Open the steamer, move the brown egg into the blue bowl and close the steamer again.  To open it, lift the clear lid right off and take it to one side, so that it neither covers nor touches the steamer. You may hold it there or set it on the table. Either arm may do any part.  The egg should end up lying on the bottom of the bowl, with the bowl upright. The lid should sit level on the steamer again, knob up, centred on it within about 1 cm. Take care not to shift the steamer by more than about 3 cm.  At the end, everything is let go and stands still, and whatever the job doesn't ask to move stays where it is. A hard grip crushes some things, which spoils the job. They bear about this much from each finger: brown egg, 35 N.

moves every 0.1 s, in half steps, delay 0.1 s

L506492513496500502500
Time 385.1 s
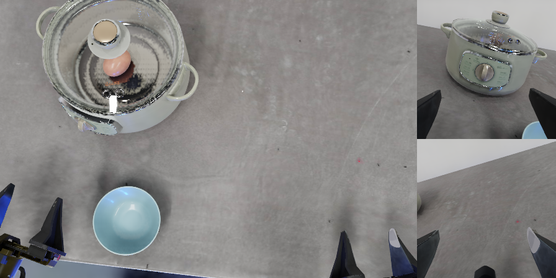C577 R563667250491524597594535500089 L434661266531518593593474474088

L511486527493502507500
L521462554492504513500
L529448575490504517500
L538440594488506520493
L541442602485506522493
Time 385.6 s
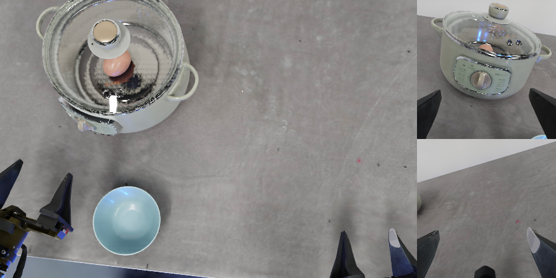C577 R563667250491524597594535500089 L439657278532533589594478474087

L543448604481506525493
L543456602477506527500
L541466600473506527495
L540472598473506526500
L537482584475506523500
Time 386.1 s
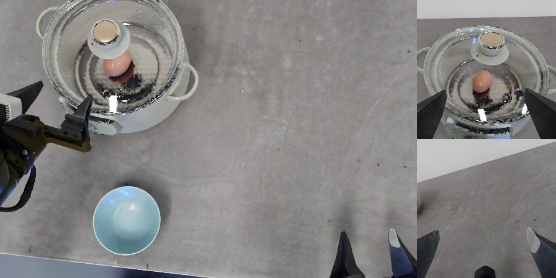C577 R563667250491524597594535500089 L449644304528553580596492472077

L531488573478506521500
L522496550484506516500
L514500531487504512500
L508504513493502507500
L502506504
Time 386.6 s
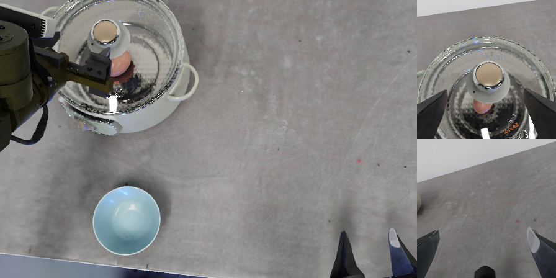C577 R563667250491524597594535500089 L455640318524566572595499469076

L502506502
L502504502
L502504502
hold
hold
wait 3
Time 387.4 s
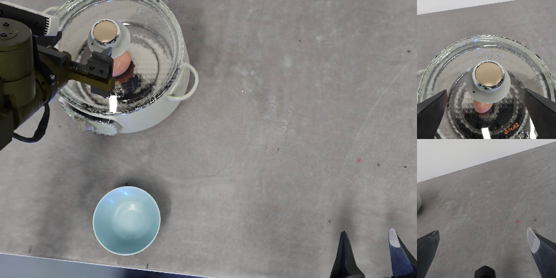C577 R563667250491524597594535500089 L456641319523567571595500469076

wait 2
L505516511
L511532523
L519550536
L522558544
L517548542500502498500
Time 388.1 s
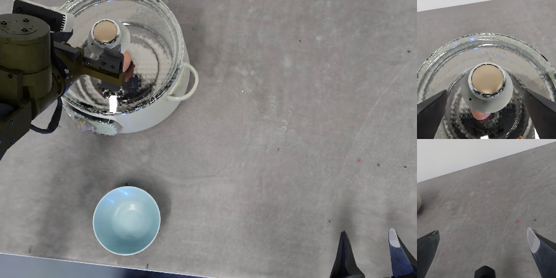C577 R563667250491524597594535500089 L458648324523567570595500469076

L513534537
L507512521504500498460
L503500510504500498460
L502496504502500498460
L498498502500500500460
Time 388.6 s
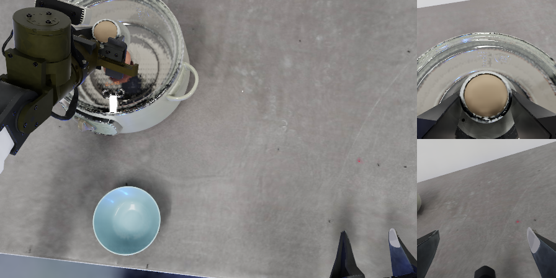C577 R563667250491524597594535500089 L460654329524567570595500468045

L498498502500500500460
L498498502502500500460
hold
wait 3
L501486506504498498490
L501474512508498497490
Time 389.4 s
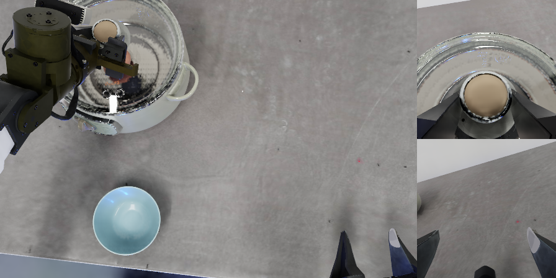C577 R563667250491524597594535500089 L460654329524567570595500468045

L504454516513498494490
L507436521517500494490
L505410522517500494490
L507388521517500494490
L506372517519500494490
L503388510515498494490
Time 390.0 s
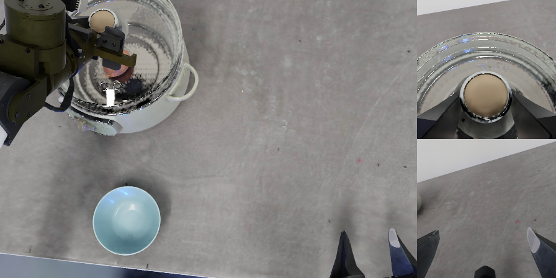C577 R563667250491524597594535500089 L461646331524566571595500468045

L500418500508498497490
L500430500506500497490
L513450492507504495490
L526466483507508495490
L551474459507514495490
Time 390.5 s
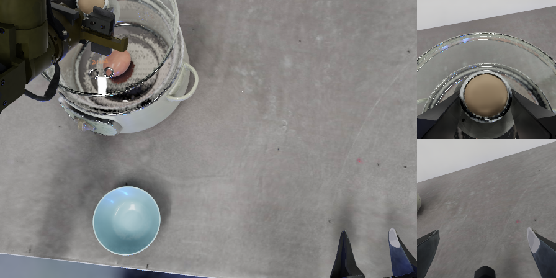C577 R563667250491524597594535500089 L461635329524567570595501468045

L572468443511522495490
L590464428513528492490
L597466423513530490490
L601466419511530491490
L601468417511530491490
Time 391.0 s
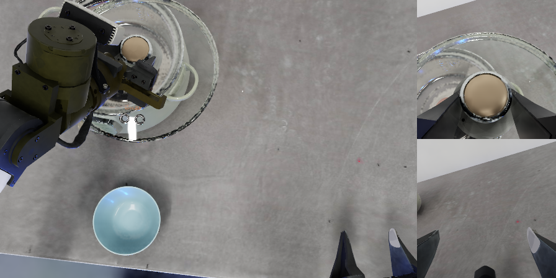C577 R563667250491524597594535500089 L478638311536569563586500450045

L599470417511530491490
L599470417511530491490
L599470417511530491490
L599470417511528489490
L593486424509526489490
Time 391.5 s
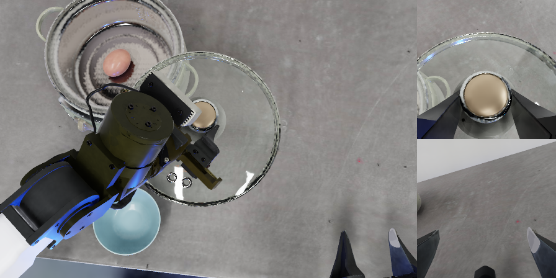C577 R563667250491524597594535500089 L501640288551569550570500428045

L590502428508524487490
L567534453506516487490
L547558474507510489490
L528564497507502489490
L520558512508498487490
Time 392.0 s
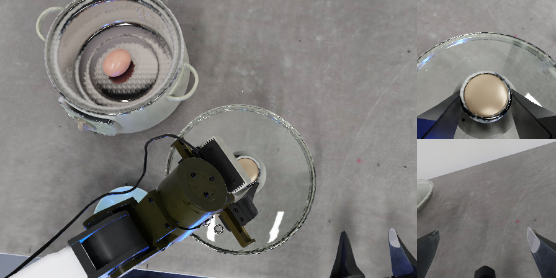C577 R563667250491524597594535500089 L514656272558570541557500418045

L520552514510498483490
L520552514510500483490
L520552514508500485490
L522548513508500485490
L522528513508500487490
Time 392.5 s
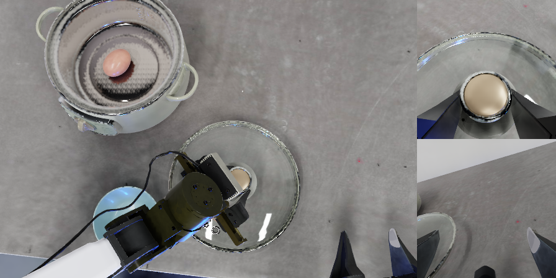C577 R563667250491524597594535500089 L514680272558570541558500418045

L522510513506500487490
L522496515506500487490
L522494513507500489490
L517500508503500492490
L511508505
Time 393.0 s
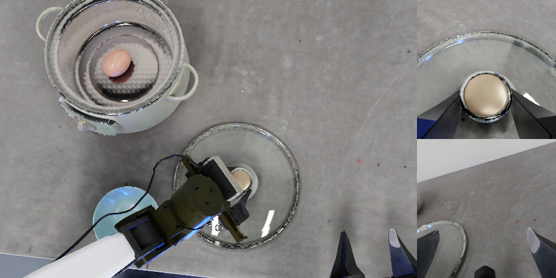C577 R563667250491524597594535500089 L515687273560568542557500418045

L507504505
L502502504
hold
hold
hold
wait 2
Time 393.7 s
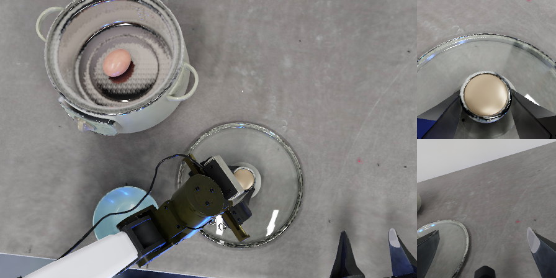C577 R563667250491524597594535500089 L517687274562566542557499418045

hold
hold
hold
L500502498500500502526
L500502498500500502526
L500502498500500502521
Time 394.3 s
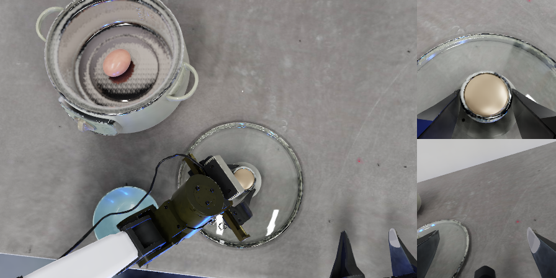C577 R563667250491524597594535500089 L517687274562566543558499418058

hold
hold
hold
hold
L498480496
L493460495
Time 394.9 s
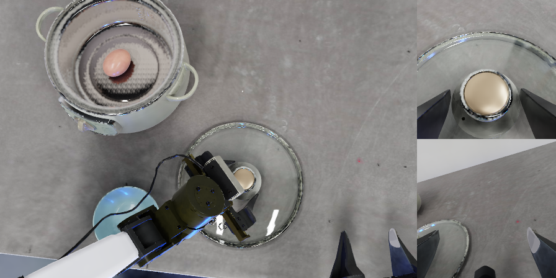C577 R563667250491524597594535500089 L516688273561567543558500418070

L484418500
L474394503
L459384523
L446388539
L426410553493498509500
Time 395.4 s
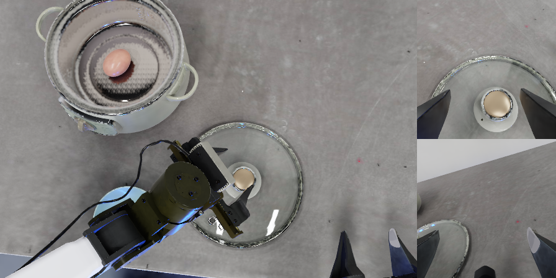C577 R563667250491524597594535500089 L511665277561565544558500419070

L413428559490496513500
L397464561484494518500
L387488562480492521500
L385506565479490523500
L385512565479490525500
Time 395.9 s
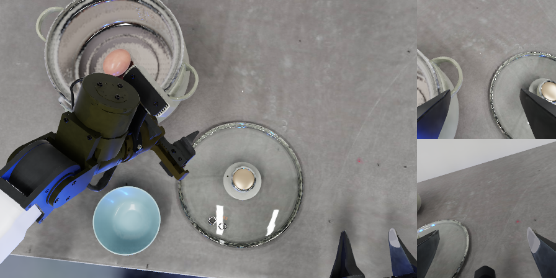C577 R563667250491524597594535500089 L487652295549576543565500424070

L387512562479492525500
L387512562481490523500
L398510555480492521496
L409508549482492518500
L433508532488496514500
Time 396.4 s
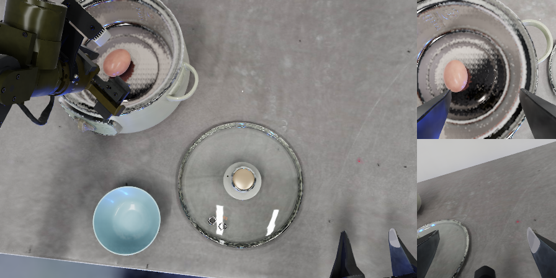C577 R563667250491524597594535500089 L460654313530589535573503432068

L454508518489498509500
L480502504495500505500
L494502499
hold
hold
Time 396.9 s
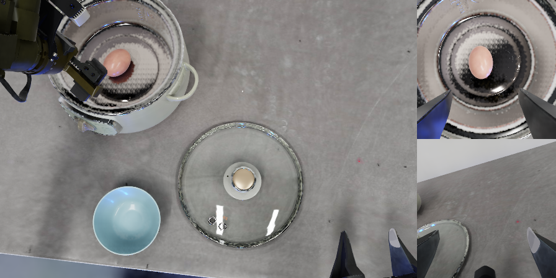C577 R563667250491524597594535500089 L452655317524592532574504433067

hold
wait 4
L505514505500498498500
L507530511500496498500
L513556523500490498500
L516574532500486500500
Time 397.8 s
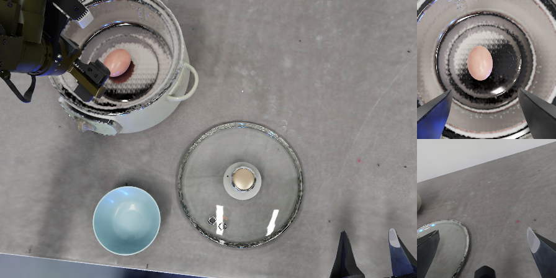C577 R563667250491524597594535500089 L453659318524592531575503434067

L515580536500486500500
L513580537502488500500
L510568533502492500500
L510560531
L507544523
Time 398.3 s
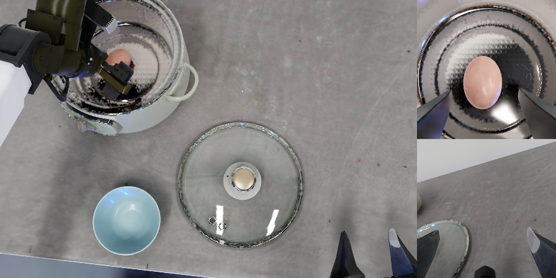C577 R563667250491524597594535500089 L457677325522592532579502439067

L504532516
L501516510
L499508504
L498504502
hold
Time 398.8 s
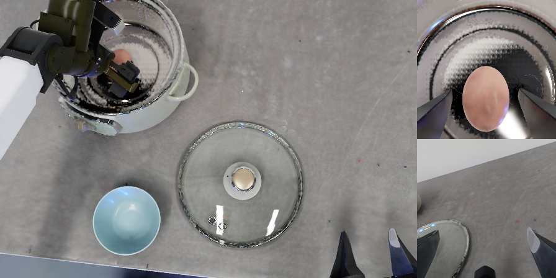C577 R563667250491524597594535500089 L458682327522592532579503439067

hold
hold
hold
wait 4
L500500500500500500494
L500500500500500500494
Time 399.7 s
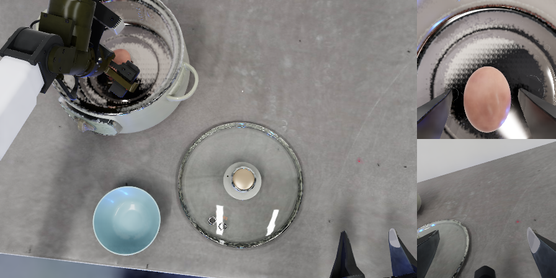C577 R563667250491524597594535500089 L458683328521592533580503440065

L500500500500500500488
L500500500500500500488
L500500500500500500488
L500500500500500500488
L500500500500500500488
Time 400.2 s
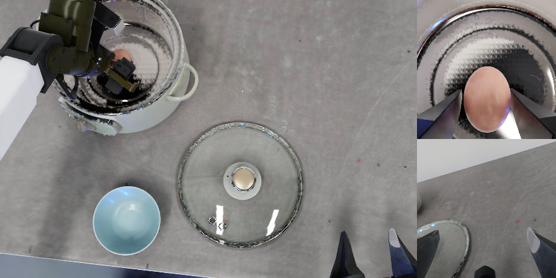C577 R563667250491524597594535500089 L458683328521592533580503440045

L500500500500500500488
L500500500500500500494
L500500500500500500494
L498484496500500500494
L497468494500500500504
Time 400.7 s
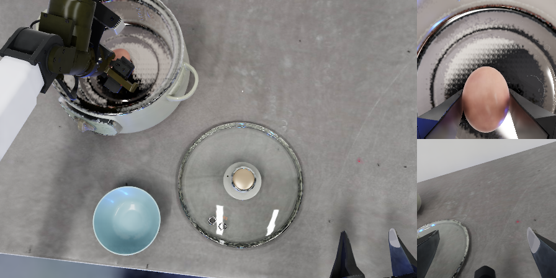C577 R563667250491524597594535500089 L458683327521592532580503440043

L490432481
L487400473
L481382460
L475382447
L482406420496502500500
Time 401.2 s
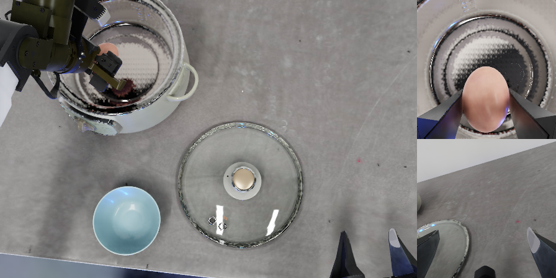C577 R563667250491524597594535500089 L455665322521592533580503440043

L493426398494506501500
L507462380492508503500
L517486373492508503500
L517504375493508505500
L517508379493506505500
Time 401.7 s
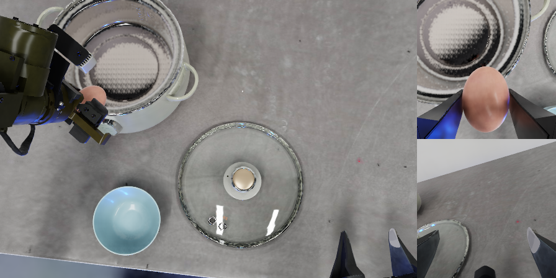C577 R563667250491524597594535500089 L455654295520594527577502436043

L516520383494504503500
L516530385496504500500
L515542393498502500500
L516550399500500500500
L514546416500500500500
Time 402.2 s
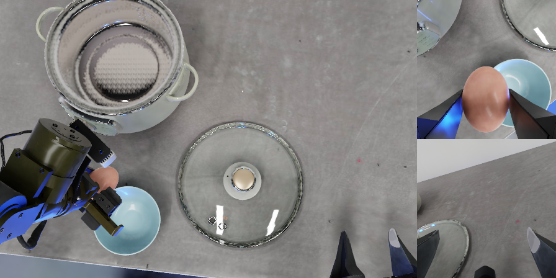C577 R563667250491524597594535500089 L459663266518596519573500431043

L513538430
L508524453
L506514469502498498500
L503502490
hold
